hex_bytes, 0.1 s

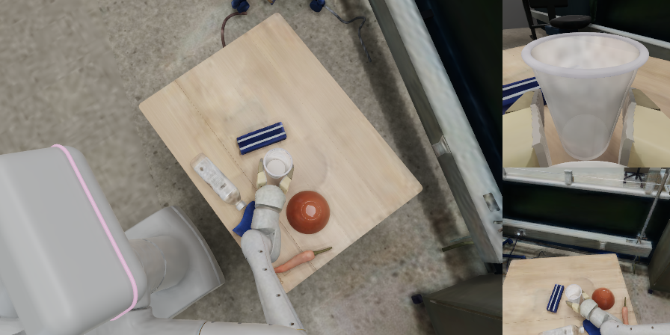R 81 1335 251, 22 20 96, 97 0 -22, 80. Camera 1394, 0 98 18, 100 0 0

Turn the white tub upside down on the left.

8C47F47D88047FA80D6EA
